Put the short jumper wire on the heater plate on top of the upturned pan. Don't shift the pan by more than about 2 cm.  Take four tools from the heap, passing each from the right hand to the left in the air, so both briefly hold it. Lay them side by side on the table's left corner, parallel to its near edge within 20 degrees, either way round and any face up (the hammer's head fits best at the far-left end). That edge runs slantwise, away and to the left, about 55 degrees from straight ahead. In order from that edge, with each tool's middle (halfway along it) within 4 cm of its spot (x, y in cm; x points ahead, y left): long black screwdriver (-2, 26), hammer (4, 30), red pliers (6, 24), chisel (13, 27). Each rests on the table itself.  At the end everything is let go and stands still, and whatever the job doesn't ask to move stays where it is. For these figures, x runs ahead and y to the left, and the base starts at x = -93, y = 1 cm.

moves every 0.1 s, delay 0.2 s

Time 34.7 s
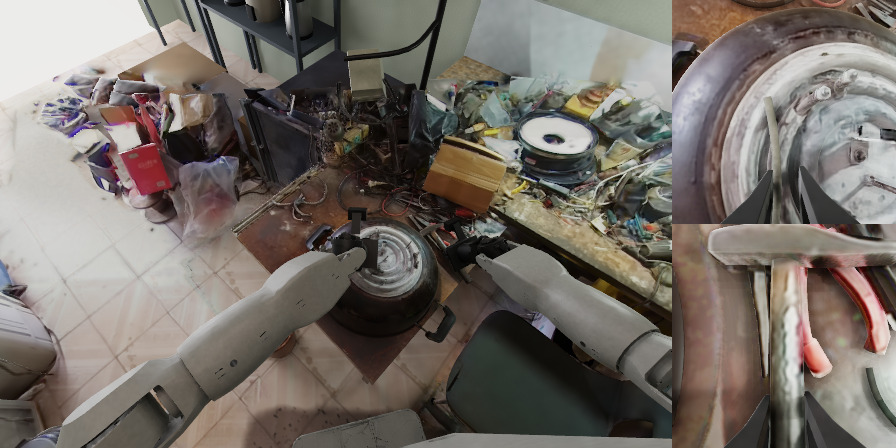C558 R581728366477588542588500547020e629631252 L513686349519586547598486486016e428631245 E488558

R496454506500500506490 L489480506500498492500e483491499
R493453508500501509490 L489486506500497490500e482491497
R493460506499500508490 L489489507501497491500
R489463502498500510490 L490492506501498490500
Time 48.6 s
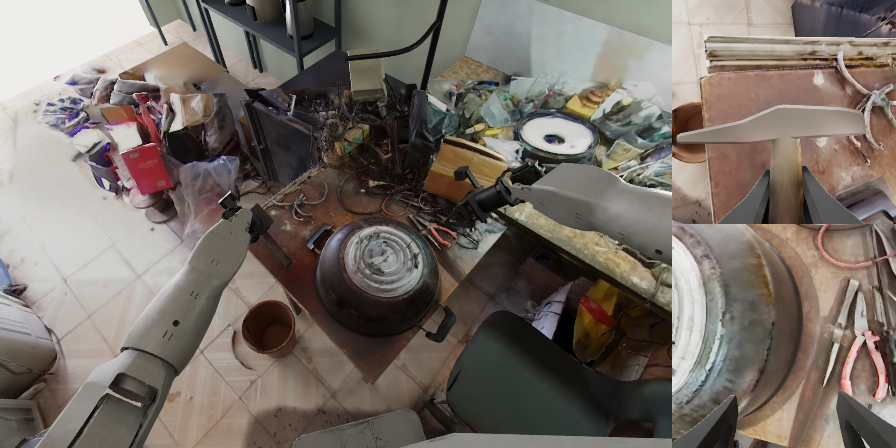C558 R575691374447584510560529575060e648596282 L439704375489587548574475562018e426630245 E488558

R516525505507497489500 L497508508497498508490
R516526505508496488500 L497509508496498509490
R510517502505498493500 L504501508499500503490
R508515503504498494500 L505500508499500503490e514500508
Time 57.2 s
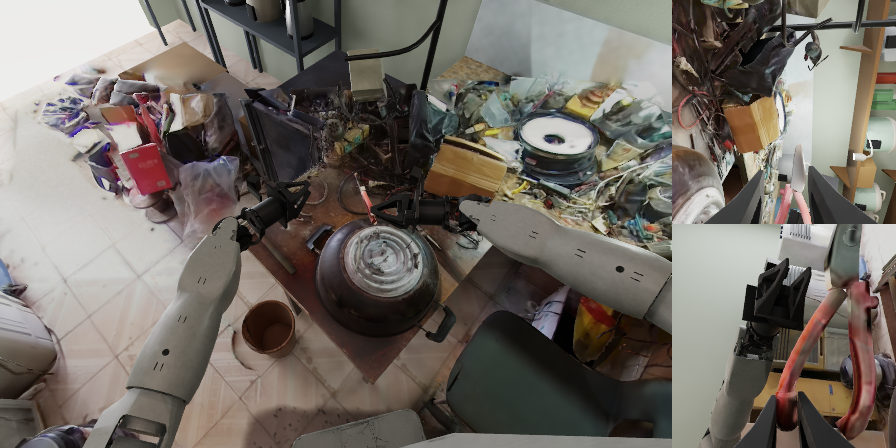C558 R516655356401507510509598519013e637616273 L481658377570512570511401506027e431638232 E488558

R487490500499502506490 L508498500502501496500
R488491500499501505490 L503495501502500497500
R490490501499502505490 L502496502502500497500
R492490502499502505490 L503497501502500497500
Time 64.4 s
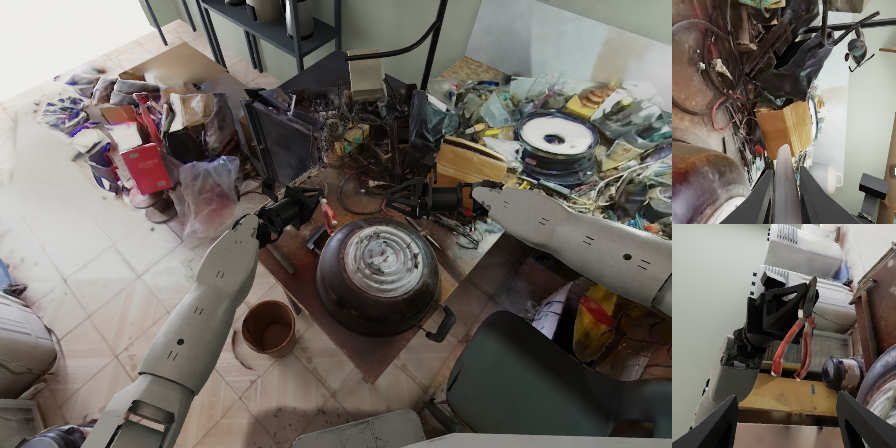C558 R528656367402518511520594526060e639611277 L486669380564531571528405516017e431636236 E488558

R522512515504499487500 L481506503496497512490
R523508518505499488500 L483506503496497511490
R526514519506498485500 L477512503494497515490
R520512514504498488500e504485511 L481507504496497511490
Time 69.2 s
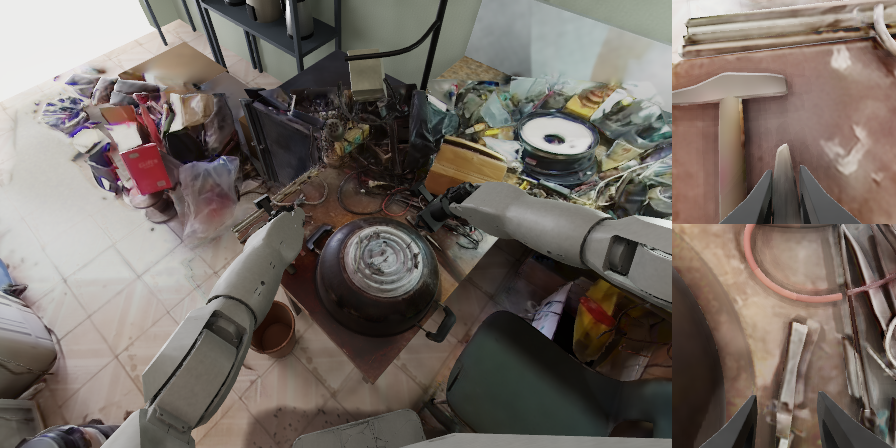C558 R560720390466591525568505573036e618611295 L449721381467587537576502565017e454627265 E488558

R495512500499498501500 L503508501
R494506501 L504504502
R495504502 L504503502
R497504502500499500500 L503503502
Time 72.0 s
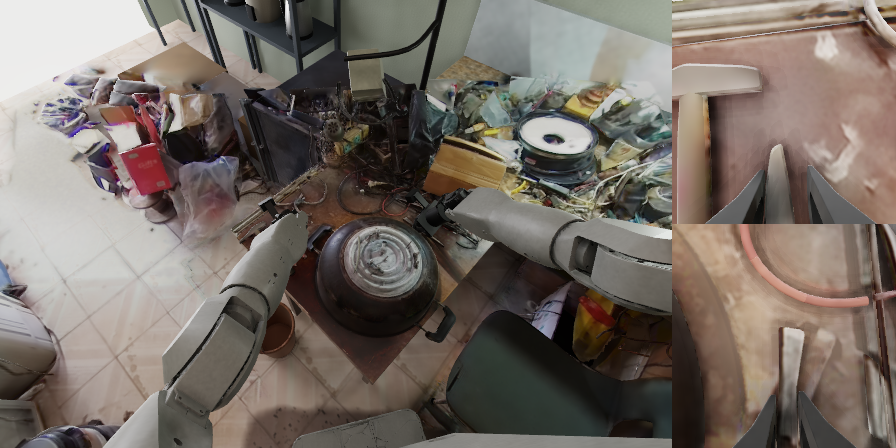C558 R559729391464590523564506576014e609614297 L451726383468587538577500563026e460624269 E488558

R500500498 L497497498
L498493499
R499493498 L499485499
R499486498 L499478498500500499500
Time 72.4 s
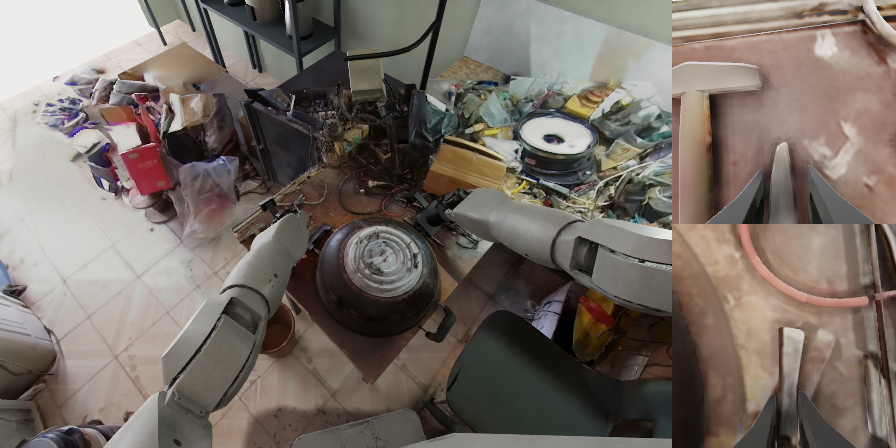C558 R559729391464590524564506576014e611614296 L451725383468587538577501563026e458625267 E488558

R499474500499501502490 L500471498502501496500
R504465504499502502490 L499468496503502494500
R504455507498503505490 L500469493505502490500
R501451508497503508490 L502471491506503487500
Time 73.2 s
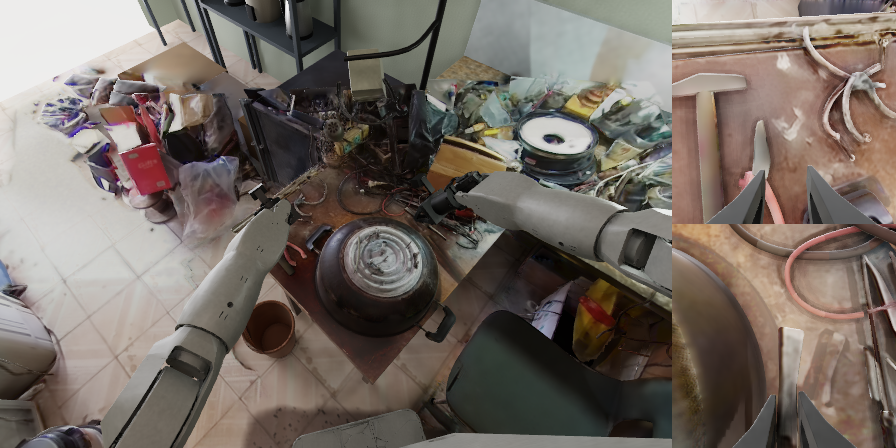C558 R555706388451586515566526570014e625607295 L455702381490586549577475558026e440633250 E488558

R492461498491506517490 L511473490508504483500
R492466494490505516490 L507473491508504484500
R487465496490506516490 L507472492508504484500
R483463498490506516490 L510472491508504484500
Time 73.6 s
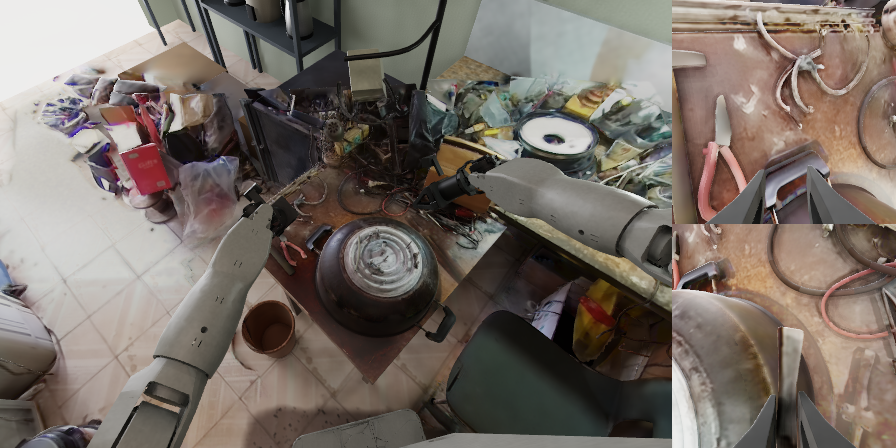C558 R552691387433574510563549560014e629605293 L462692378514580559572451549026e435636240 E488558

R478464497491505517490 L511472491508504484500
R475467495491505517490 L511472490508505484500e497505480
R473470493491506517490 L511472490507504484500e500505481
R473472491490506517490 L513473490507504484500
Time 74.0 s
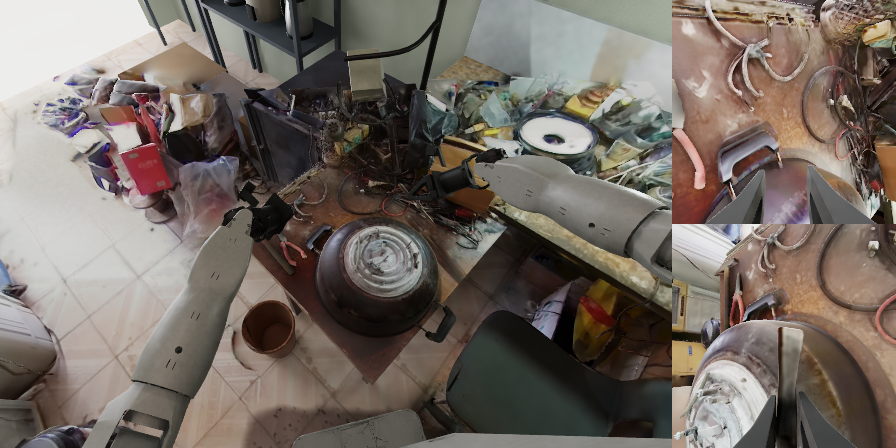C558 R544678386419558507554570546014e631606291 L466681375534567566562431538026e431638233 E488558

R472472491490505517490 L517475489508505484500
R471471492490505517490e499503497 L518477487508504484500
R468474492491505517490e497504498 L518482485507504484500
R467473493492505517490 L520483484507504483500
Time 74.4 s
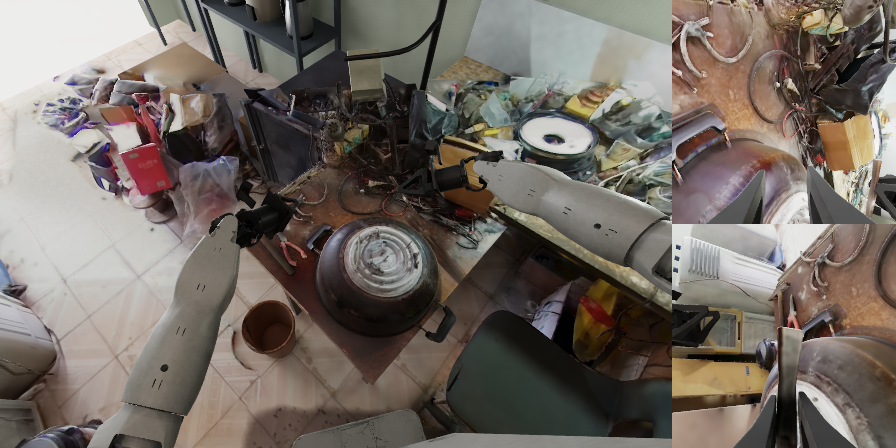C558 R534668382408539508540587529014e630609288 L473671372551550570546415527026e432640226 E488558

R466477495492506517490 L521485483508504483500
R463481492491506518490 L522485483508504483500
R463490489491505516490 L522487483507504485500
R467492489492504514490e487511497 L520487486506503487500
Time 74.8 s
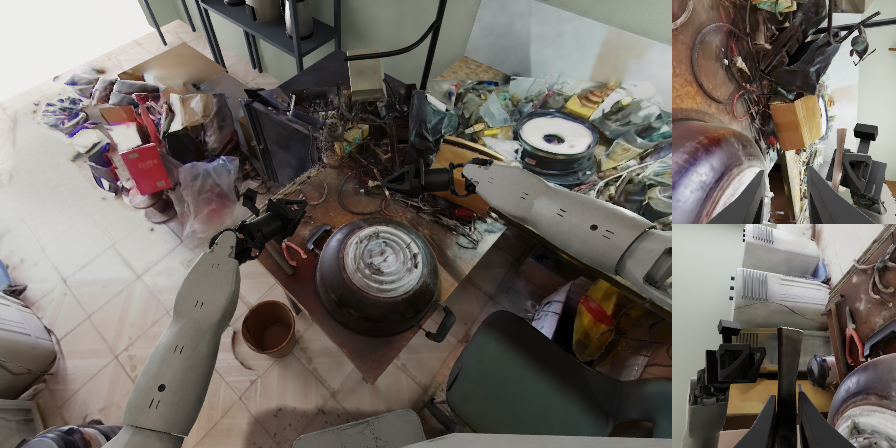C558 R522660380403519512521597515014e628613286 L480665366564529571527405514026e433642220 E488558

R474491494494504511490e490507500 L516487490505503489500
R485489500498502507490 L509491495503502494500
R489486504499502506490 L506493496502501495500e495497499
R489488503498502507490 L507492496503501494500e494497498
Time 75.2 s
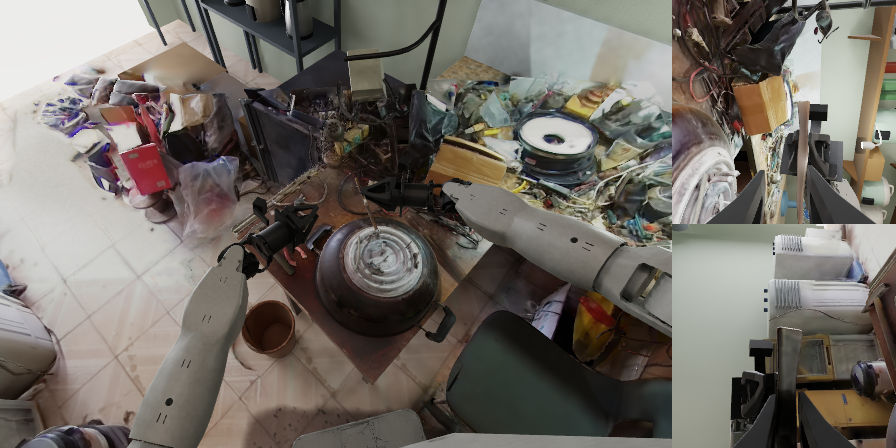C558 R511660374401507514508600505014e623618284 L487661361570515570514401508026e435643216 E488558

R489491501497503507490 L507492495503501495500
R488493498498502506490 L503494497502501496500
R489494497498501505490 L504495497502501496500
R491492500499501504490 L504495497502501496500
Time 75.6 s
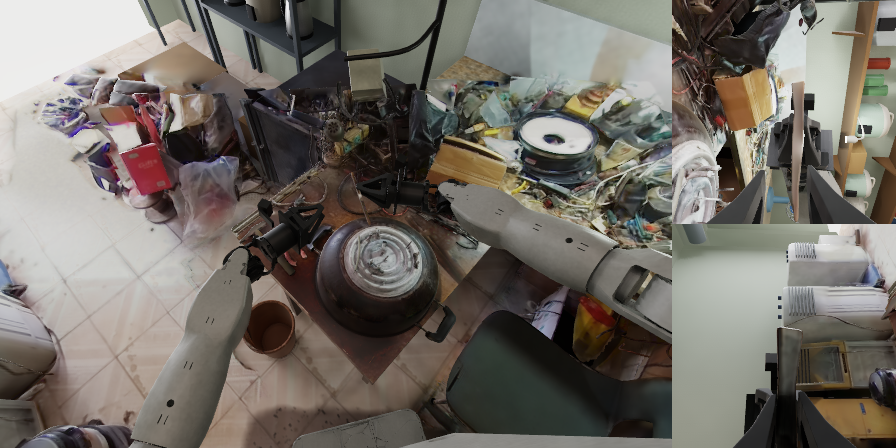C558 R508658375402501517501600501014e621619283 L490659360572508569507400504026e435643216 E488558

R492490502499502505490 L504496496502501496500e494497499
R492490502499502505490 L504496496502501496500e493497499
R493491502499501504490 L503497497
R496493501 L497497500
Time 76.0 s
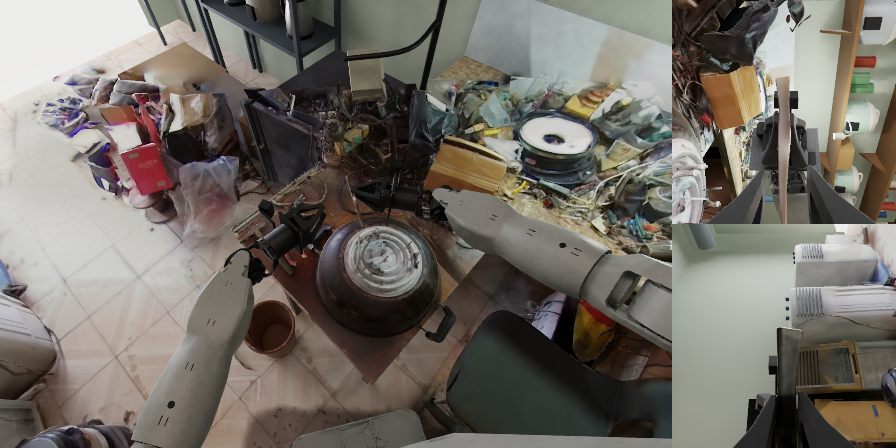C558 R506658374402497519497600499014e620621282 L493658358573502568502400502026e434643215 E488558

R499493502 L496496502
R500493503 L497496501
R500493503 L498496501
R500494503 L498497501
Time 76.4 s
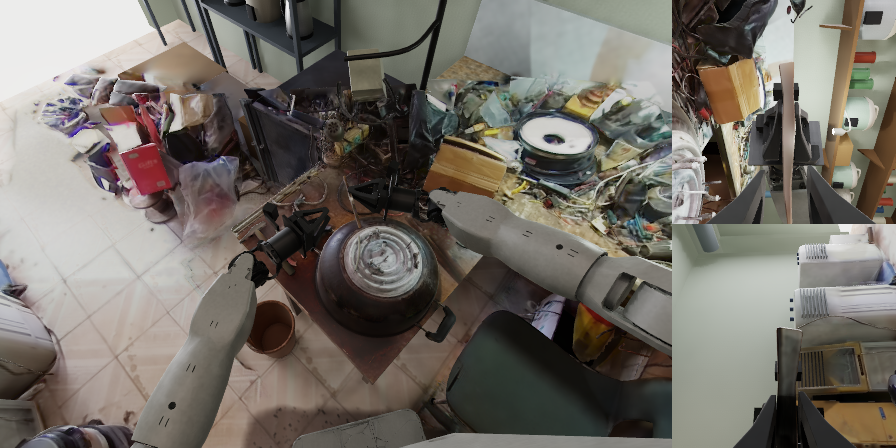C558 R505658373402496519496600498014e619622282 L493658358574502568501400502026e434643215 E488558

R500495502 L498497501
R499496501 L499498501
R499497501
R499498500
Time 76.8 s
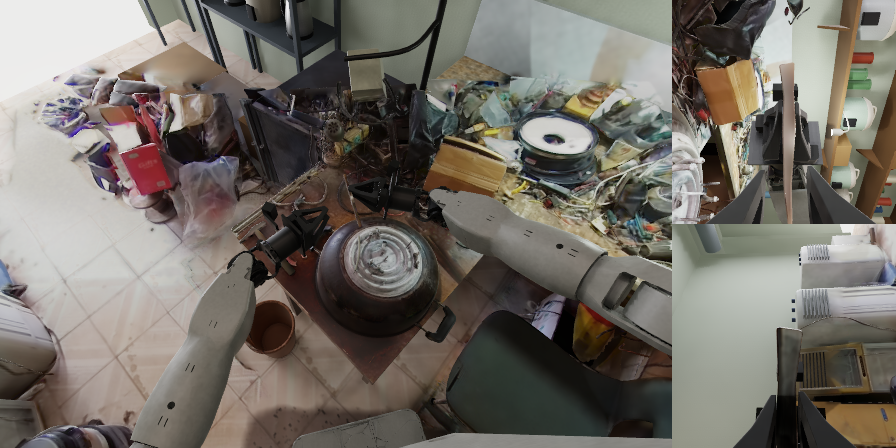C558 R505657374402495519495600498014e619622282 L492657358573502568501400501026e433643215 E488558

hold
hold
hold
L504499501500500500517
L507499502500500500517
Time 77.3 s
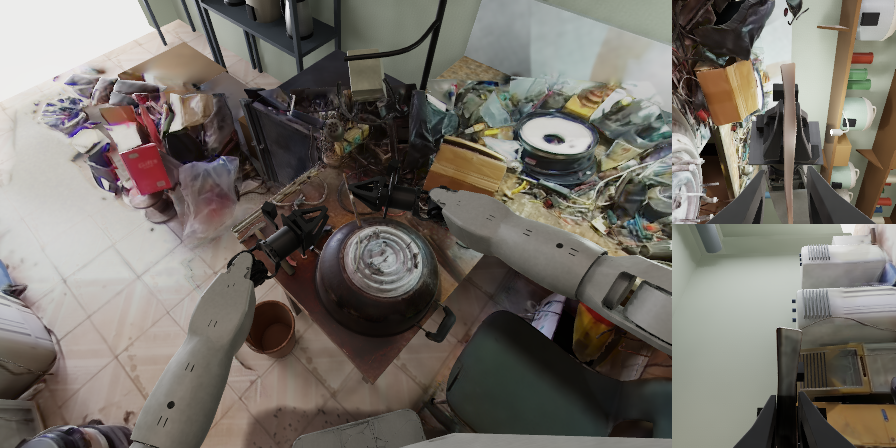C558 R504657374402495519495600498014e619622282 L492657358573502568501400501026e434643215 E488558

L515498505500499500510
L522497507
L528496507
L528499506
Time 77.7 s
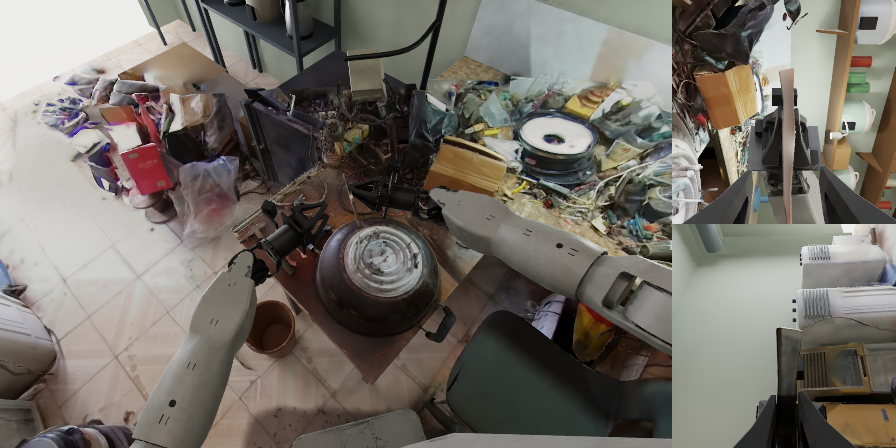C558 R504657374402495519495600498014e619622282 L494656361572500570500400500041e435643217 E488558

L522500506
L514500504
L512500503
L511501502
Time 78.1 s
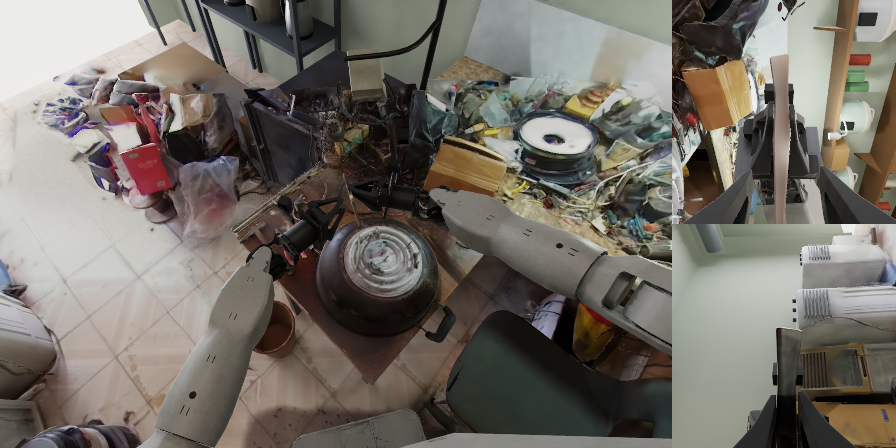C558 R504657374402495519495600498014e619622282 L502656363572500569500400500041e440644219 E488558

L512502502
L511502502
L511501502
L510501502
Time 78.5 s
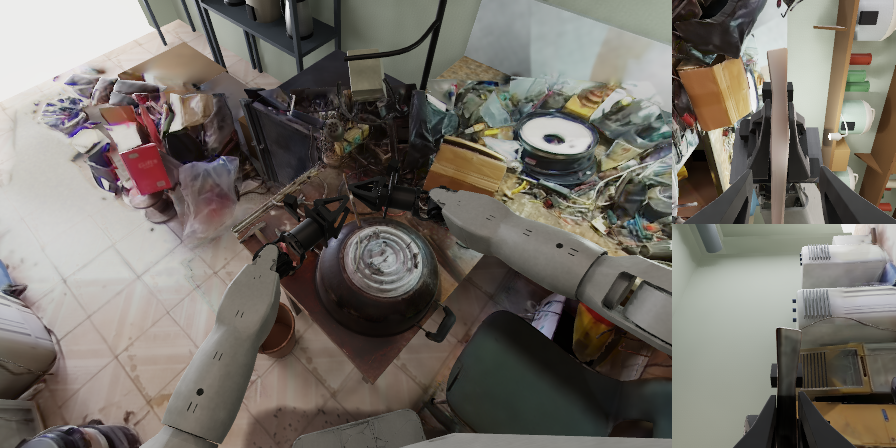C558 R504657374402495519495600498014e619622282 L505656363572500569500400500041e442644220 E488558

L510501501
L508502501
L505501500
L503501500
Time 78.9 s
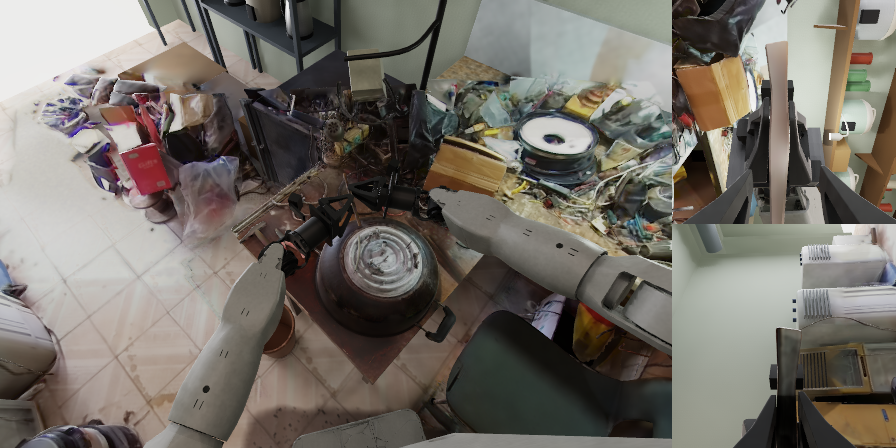C558 R504657374402495519495600498014e619622282 L508656364572500569500400500041e443645221 E488558

L502501500
L503501500
L503501500
L503500500
L502500500
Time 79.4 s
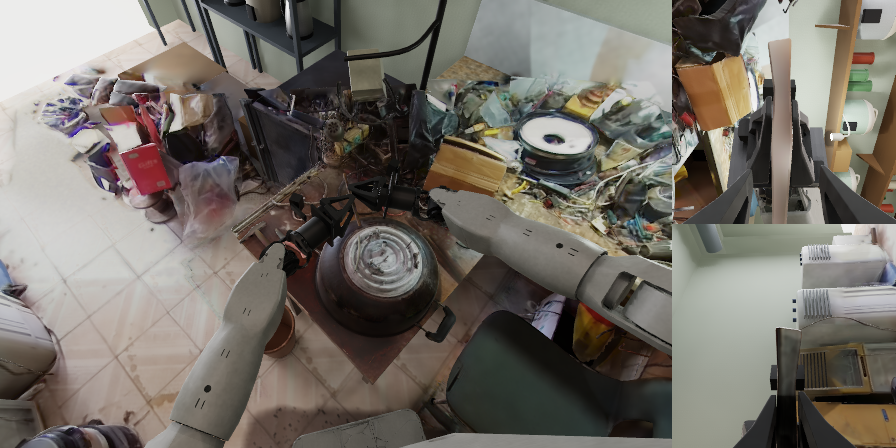C558 R504657374402495519495600498014e619622282 L508656364572501569500400501041e443645221 E488558

hold
hold
hold
L500499500499500500460
L500499500499500500460
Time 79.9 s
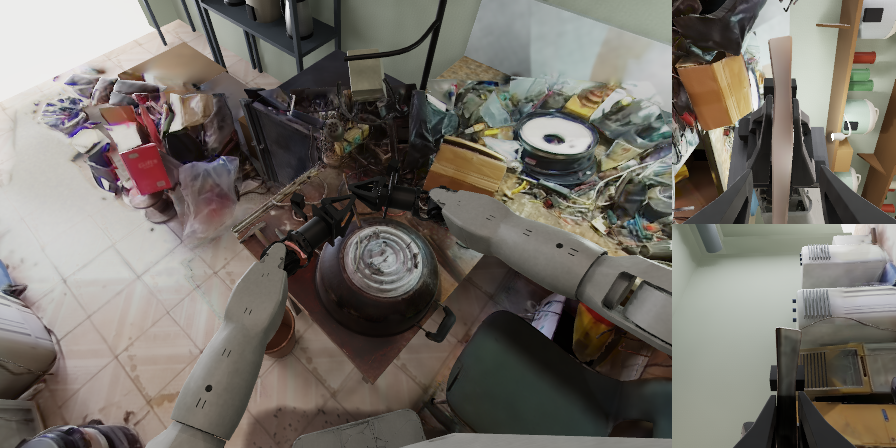C558 R504657374402495519495600498013e619622282 L508656364572501569501400501041e444645221 E488558

L500498500500500500474
L500498500500500500489
L500498500500500499489
L500498500500500499489
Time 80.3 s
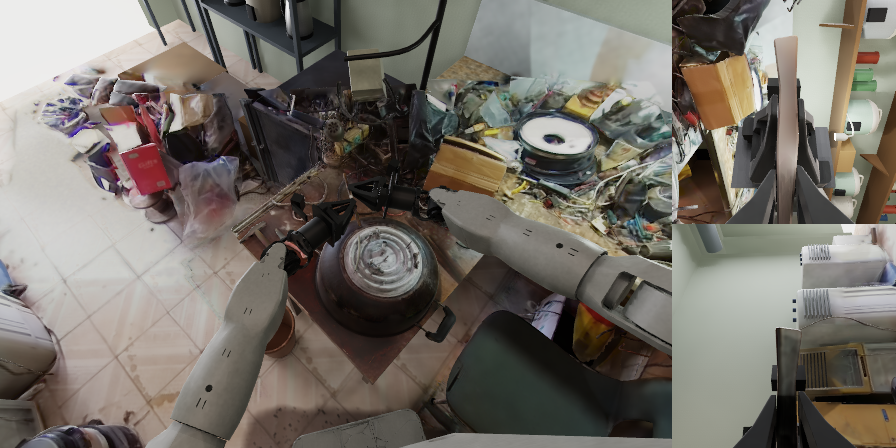C558 R504657374402495519495600498014e619622282 L508657364572502569502400502012e444645222 E488558

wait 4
R501499500500500500540 L500499499
R501499500500500500540 L499498500
R508500502500500499540 L494499499
R514501503500500499520 L489500498
R524502506502499497506 L481504499499499504490
R533504509503499494500 L475505501498498506490
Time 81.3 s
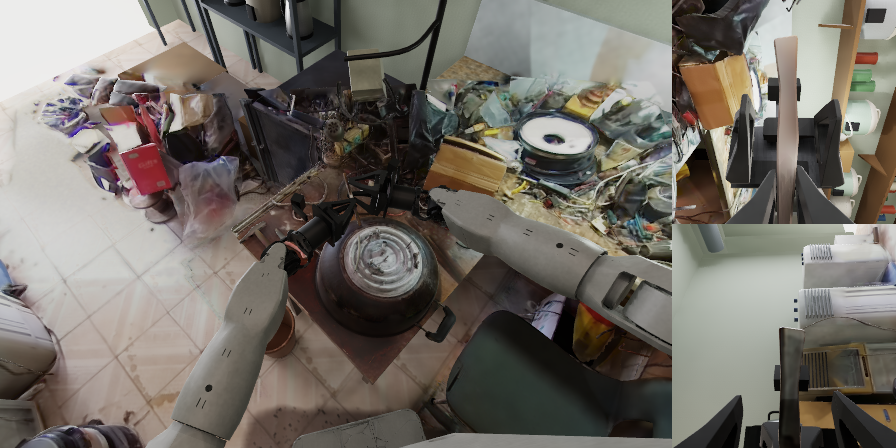C558 R505656374402494519493600498059e620621282 L509657364573502569500400502012e443644221 E488558

R540507512505498490500e517486503 L469508507496497509490
R541508512507496488500e517483506 L469509510495496510490
R528506509505497492500 L480503508497497507490
R528505510506497490500 L481504512497497509490
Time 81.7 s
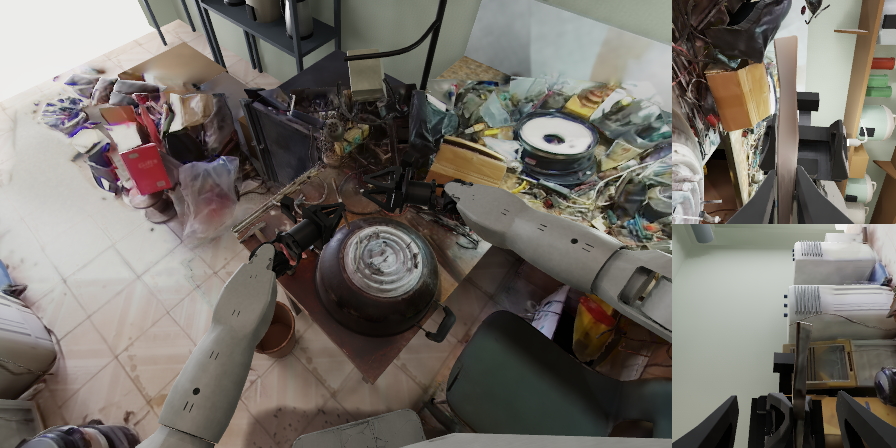C558 R517658377401502515503600505059e624617283 L499662365570514570511401509012e440644221 E488558

R531509508508495485500 L479510515495496513490
R537513509510493482500 L474513520494495516490
R541508515511494483500e516471516 L472512521494495515490e498495515
R543508517511494482500e515470516 L472514520493495515490e500495516
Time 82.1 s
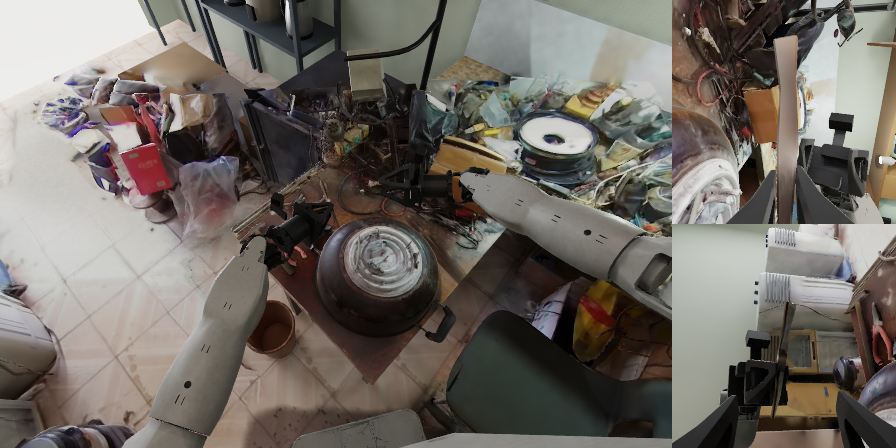C558 R527662379402518508519597517059e629611287 L492667369563529572524405517012e437642224 E488558

R542506517512494482500 L473515520493494515490
R540504518511495484500 L477513520494495515490
R539507514511494483500 L477511521494495515490
R537514511511494482500 L477513519493495515490
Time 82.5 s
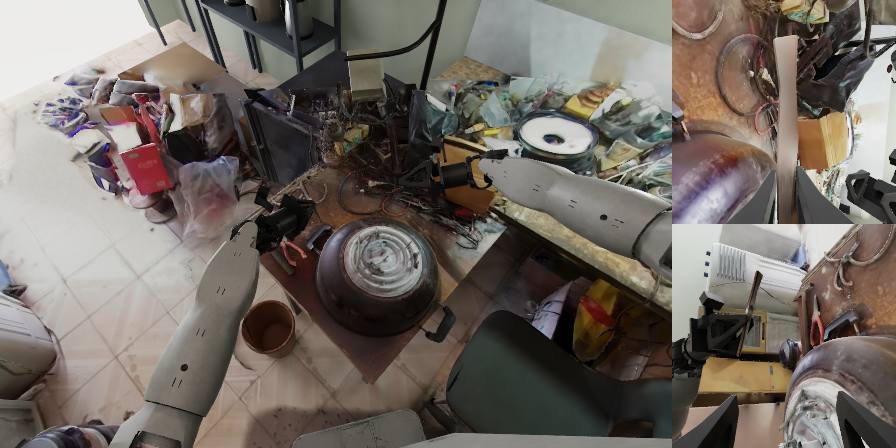C558 R542665385408539504538586534059e633603291 L480675376549550572542415530012e436640230 E488558

R535515512511494483500 L477515518493495515490
R532519512510494484500 L479518516493495515490
R529521511511494484500 L480520515493495515490
R526525509511494483500e499490508 L482522513493495515490
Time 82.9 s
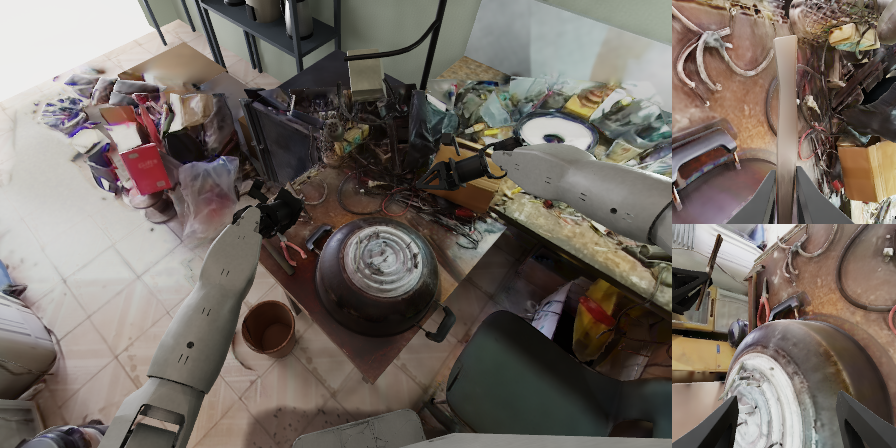C558 R555673388419559502552569550059e635598294 L472683382532566568556429543012e437638238 E488558

R524528507510494483500e497492507 L482523512493495515490
R523528509511494483500 L482523512494495515490
R523527512512494483500 L482523512493495515490e518493522
R521528509511493483500 L482523512493495515490e520492524
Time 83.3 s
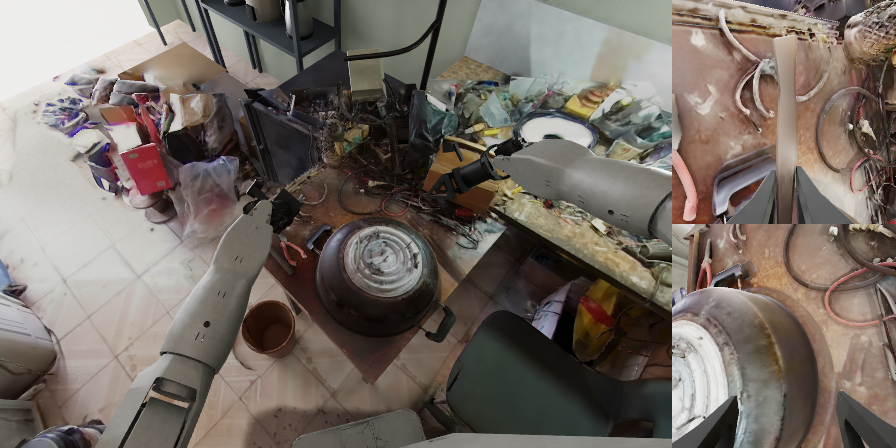C558 R565685391435576506561547564059e634595296 L465694385513578561565447554012e441635246 E488558

R519531506510493484500 L487523511493495514490
R511518504506496491500 L491510509496497509490
R509516504505497491500 L493508508497498509490
R510518505507496489500 L492512507496497510490
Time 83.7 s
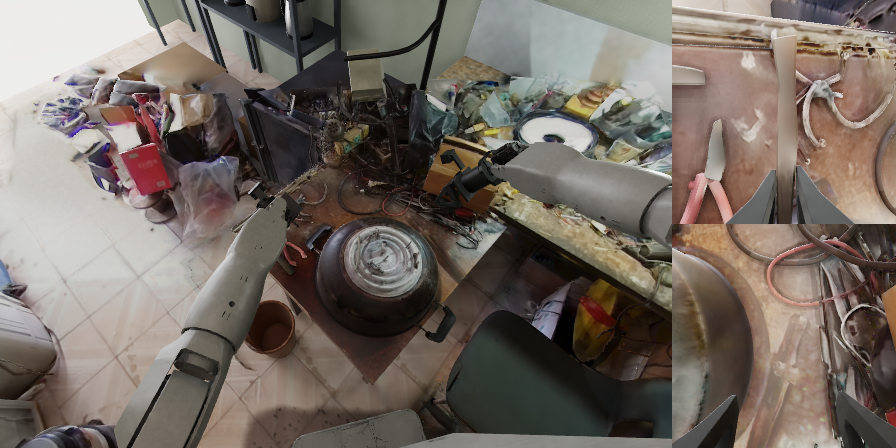C558 R572696393450586512561525575059e632596298 L460705387495585553570465562012e447633254 E488558

R510520504507496489500 L488516506495496511490
R504512501503498495500 L496506505498498506490
R503510501503498495500 L499503504499499505490
R504511501504498494500 L496505503498499505490
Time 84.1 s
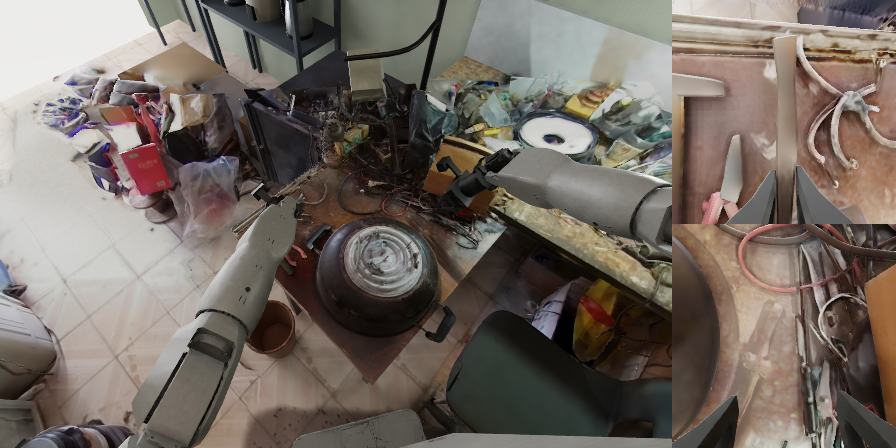C558 R574701395459590516560513579059e630597298 L457710388484586548571476566012e452630259 E488558

R504512500504498494500 L493507502497498506490
R502510500503498496500 L496504503498498505490
R503510499502498496500 L497501504499499505490
R504510500502499495500 L498501504499499504490
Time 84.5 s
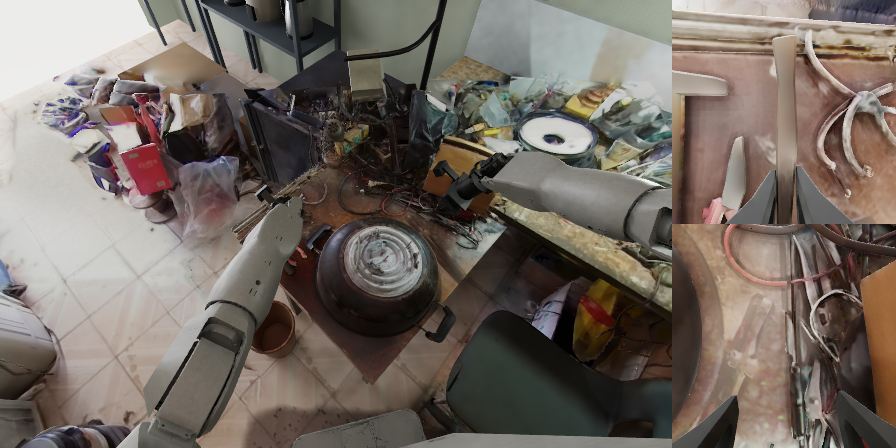C558 R575704395464591520558505581059e629598299 L456714388479587545570482569012e455628263 E488558

R503509500502499495500 L496502503499499504490
R502509499502499496500 L495503502499499504490
R503506499e498505497 L496500502500499503490
R504504499 L497497502
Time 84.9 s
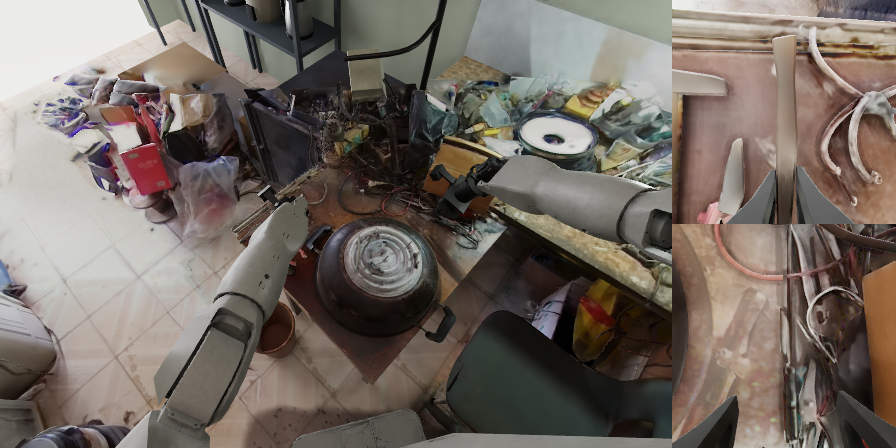C558 R575707396469592522557500582059e628599299 L457716389475587543570486570012e458627265 E488558

R504503498 L497496503
R503503497 L497496502
R502501498 L496496502
R503501499 L496496502
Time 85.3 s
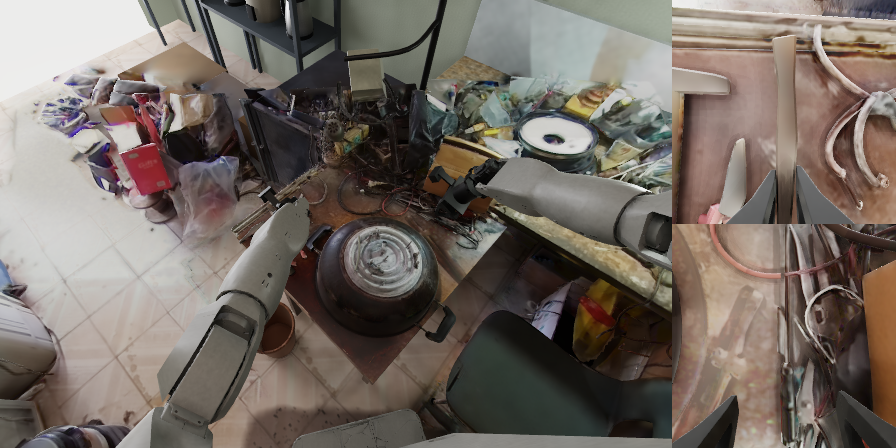C558 R576708396469592522557499582059e627600298 L457716388475587543570486570012e459627266 E488558

R503501499 L497496502
L498497502
L498497501
L498498501
